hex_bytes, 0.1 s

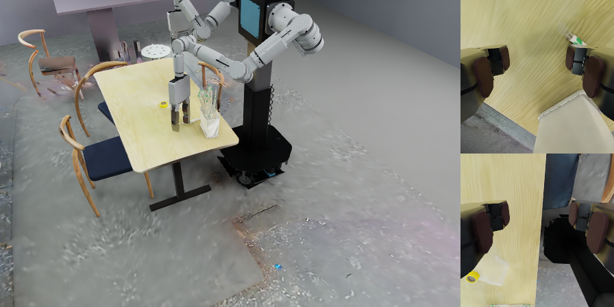R -323 1017 2156, 1 100 0, 89 -1 46, 101. L -279 1149 1500, -4 98 -18, 45 18 88, 102. Camera 1186, 0 67 74, 100 0 0

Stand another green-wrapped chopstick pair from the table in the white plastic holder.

8008008008008008000008218127FA81B808824021
